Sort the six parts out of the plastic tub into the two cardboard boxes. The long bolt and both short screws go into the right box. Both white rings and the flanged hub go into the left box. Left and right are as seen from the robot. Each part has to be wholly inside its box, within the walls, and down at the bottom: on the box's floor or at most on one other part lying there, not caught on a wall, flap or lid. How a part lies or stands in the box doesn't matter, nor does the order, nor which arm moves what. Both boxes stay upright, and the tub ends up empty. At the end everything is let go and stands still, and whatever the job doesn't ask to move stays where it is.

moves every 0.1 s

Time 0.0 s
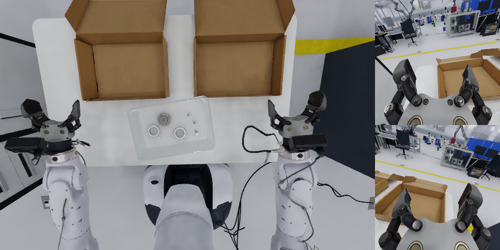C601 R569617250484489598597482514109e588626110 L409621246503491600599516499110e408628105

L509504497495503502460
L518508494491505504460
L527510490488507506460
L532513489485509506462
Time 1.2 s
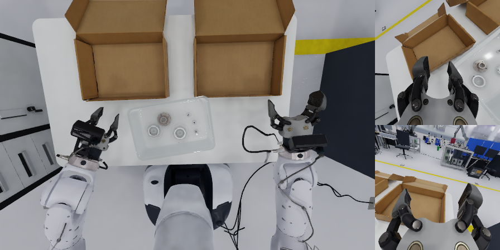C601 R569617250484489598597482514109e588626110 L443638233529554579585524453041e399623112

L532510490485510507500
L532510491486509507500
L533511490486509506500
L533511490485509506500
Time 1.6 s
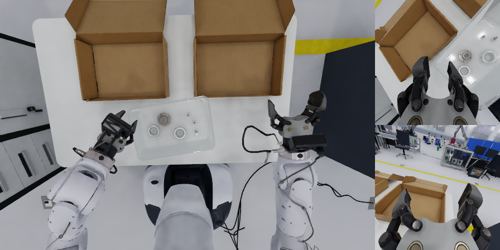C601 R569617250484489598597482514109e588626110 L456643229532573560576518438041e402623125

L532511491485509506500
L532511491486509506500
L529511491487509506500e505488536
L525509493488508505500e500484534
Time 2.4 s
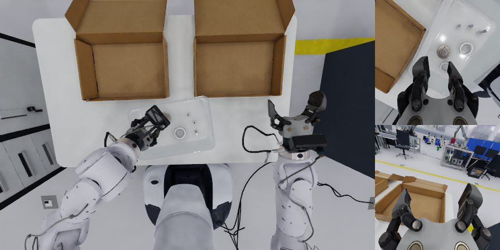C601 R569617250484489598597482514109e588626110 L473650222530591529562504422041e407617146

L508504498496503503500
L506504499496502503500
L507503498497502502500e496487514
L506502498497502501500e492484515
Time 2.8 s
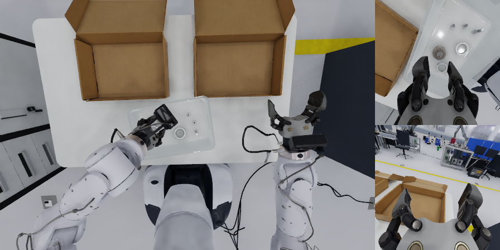C601 R569617250484489598597482514109e588626110 L477652221529593523559501419041e407613151

L503503499497502503500
L505503499497502502500
L505501499e496487511
Le492488508
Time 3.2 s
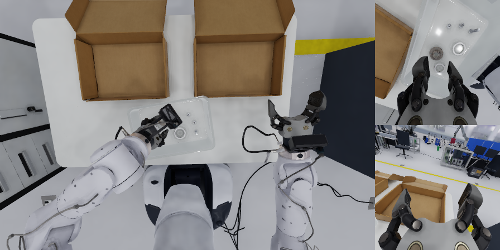C601 R569617250484489598597482514109e588626110 L479653220528594519557499418041e406610155

L496500502
hold
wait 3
L498515501
L497530501
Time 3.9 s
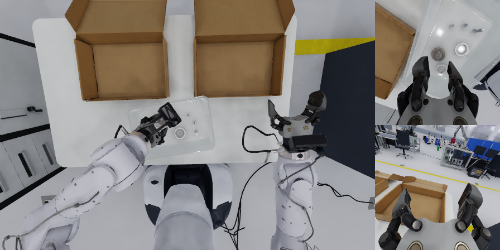C601 R569617250484489598597482514109e588626110 L478656222528594520558501418041e404609155

L495538497
L496527497e493495501
L497521498e493492504
L497519501
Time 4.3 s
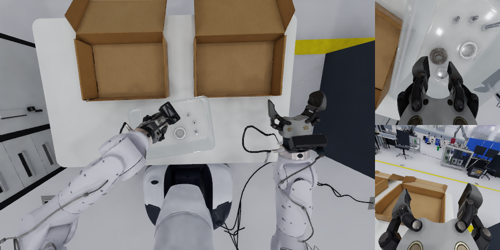C601 R569617250484489598597482514109e588626110 L477667221528594520558500418041e403609154

L499519499
L500516498
L501512498
L501510499
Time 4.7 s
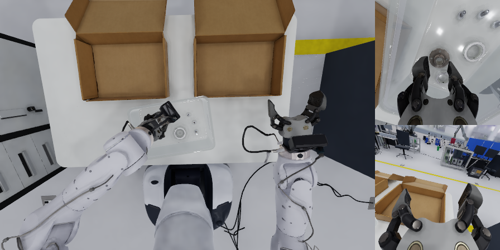C601 R569617250484489598597482514109e588626110 L477672221527594520558500418041e403610154

L501509499e500497503
L501509499e499496504
L499508500
L499507500
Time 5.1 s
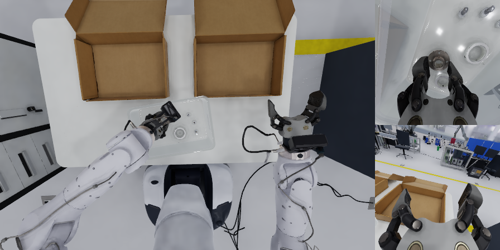C601 R569617250484489598597482514109e588626110 L477676221528594520558500418041e403609154

L500505500
L501503499
L501501499
hold
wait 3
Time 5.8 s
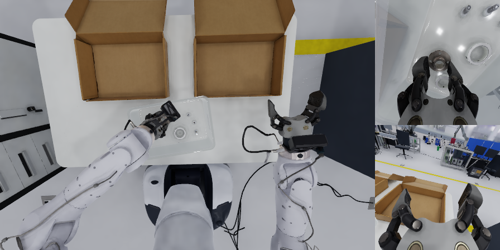C601 R569617250484489598597482514109e588626110 L477676221527594520558500418041e404609154

L501500499500500500460
L501500499500500500460
L501500499500500500473
L501500500500500500474
L501500500500500500474
L500483500
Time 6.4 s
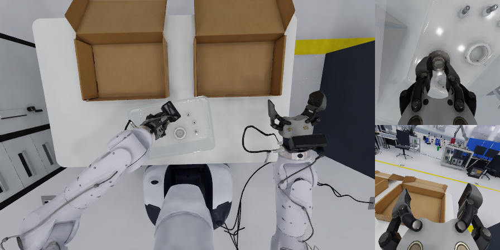C601 R569617250484489598597482514109e588626110 L477676220527594519558500418027e403609154

L500466500
L501446504
L501439504
L501460505
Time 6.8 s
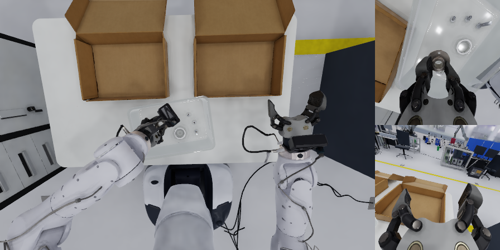C601 R569617250484489598597482514109e588626110 L477658220527594519557500418027e401605157

L501485505e497490506
Le497494504
L499498502
L500498502
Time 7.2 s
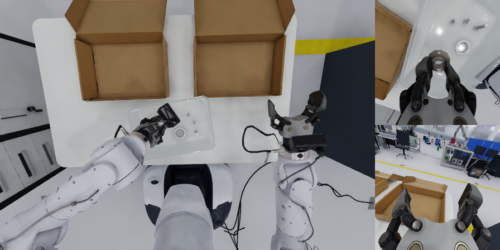C601 R569617250484489598597482514109e588626110 L477656221527594519557500418027e400602158

L500498501
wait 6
R493504495496498498460 L499491503500498500490
R485509491491497496460 L498483505
R478511486488495494460 L498483512501496499490
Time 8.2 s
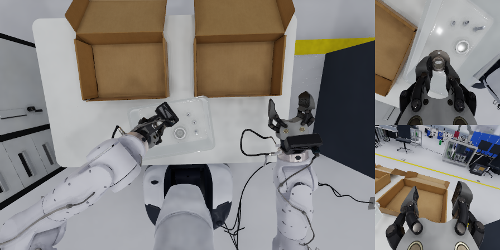C601 R566620248481498598596480518072e590625109 L476652222527594520560500420027e400601159

R474513484486494493460 L497488517502495499490e497484510
R473513483485494493460 L496493518501495499490e497482511
R472513483486494493472 L492495520501495501490
R472513483486494493488 L493497520501494500490
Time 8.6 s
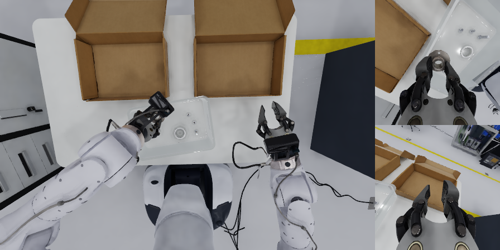C601 R556626241475522594592475530025e593623108 L474649229526594523566500424027e399596162

R472513483486494493500 L495498519501495499490
R472511484486494493500 L495498520501495499490e502490508
R473512484486494493500 L495497520501495499490e502488509
R473511484486494493500 L494498520501495500490
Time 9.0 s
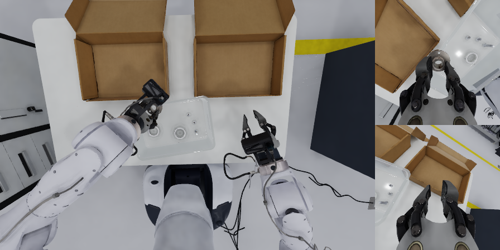C601 R545633234472545585587474543023e594623112 L472648237526593526571500429027e401593165

R472511484486494493500 L494500520501495500490
R472510485486494493500 L495500519501495500490
R472511485486494493500 L495500520501494499490
R472511485487494494500 L496500520501494499490
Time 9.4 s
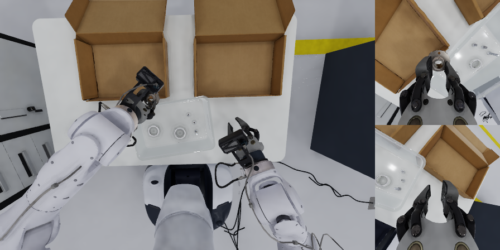C601 R535639226472566570580475555023e592624122 L470648244524593529576501435027e403592167

R472512485486494494500 L495500520501495499490e506492507
R473514485486494493500 L495501520501495499490e506492507
R472514486486494494500 L493502520501494500490
R473516485485494494500e494494534 L495504518501495500490
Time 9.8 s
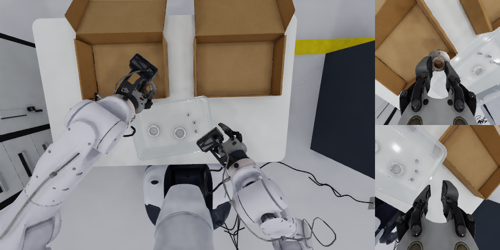C601 R525646219474582552573481566023e587623133 L468649252523592532581500441027e406590169

R474516486486494493500e517474549 L495505519501495500490
R478517487486494492500 L495507518501495500490
R483519488486493490500 L495508518501495499490
R483520490487494491500e503462550 L495510516501495499490
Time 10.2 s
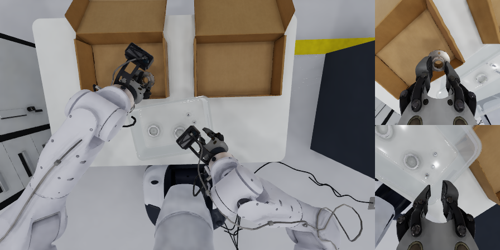C601 R515653212479593530566491575023e592612153 L466652259521591535585501447027e410591171

R486519491488495492500 L496510514501495500490
R492513496492496494500 L498508508500497500490
R493510497494497496500e493487518 L499511505500497499490
R496511498494498497500e495487515 L498514505500496499490
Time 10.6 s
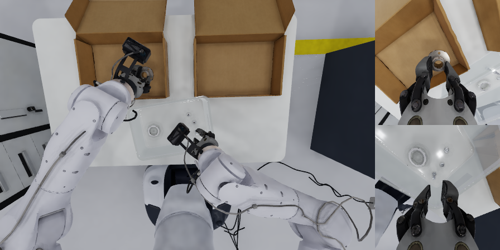C601 R511659209485597517561495579023e589604163 L465655263520591537588500452027e413591172

R497510499495498497500 L499516504500496500490
R497508499496499497500 L499513503501497500490
R497507498497499498500 L500511502500497500490
R498506498497499499500e500485512 L499510501
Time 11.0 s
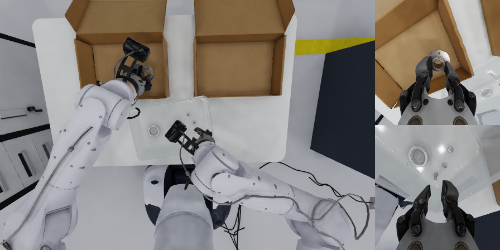C601 R510662208487599511560499580023e586603166 L464660264518591538590500456027e415593172

R498506498497499499500e501481514 L500508502500498500490
R502505502498499497500 L499509502
R501506500498499498500 L500509501500498500490
R498504499 L500507500
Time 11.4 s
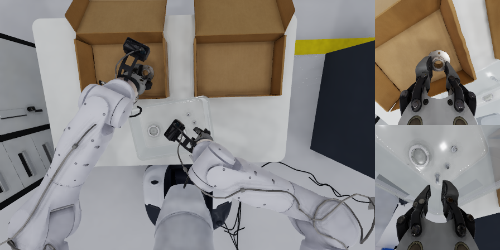C601 R510664208489599508559500581023e586599169 L464662265518590539591500458027e416594172

R499502499e500488508 L500504500
Re501488508
R504500502
hold
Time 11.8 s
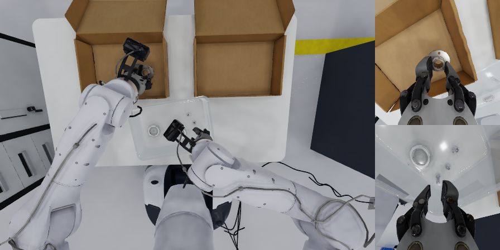C601 R510665207489599508559500581023e586596171 L464663265517590539591500459027e417594172

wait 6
R502503501 L501511500
R504506502 L502521499
R504506501e501489506 L500519497
R502511500e500489507 L499512499
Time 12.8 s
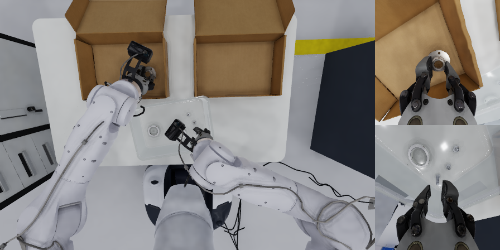C601 R510667208489599508559500581023e587594172 L464669265517590539591500458027e419596172

R503514502 L500508501
R502515500 L501509499
R499512499 L500508499
R499509499e496494505 L499506500
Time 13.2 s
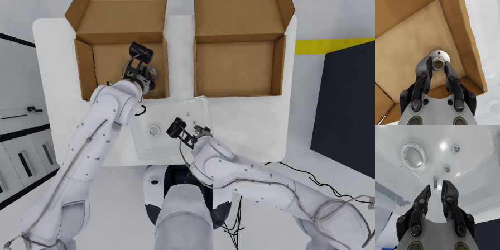C601 R511672208489599508559500581023e586594172 L465672265517590539591500458027e421597172

R499508499e496492506 L500505500
R501507502 L500505500
R500508501 L500505500
R499508500 L500505500
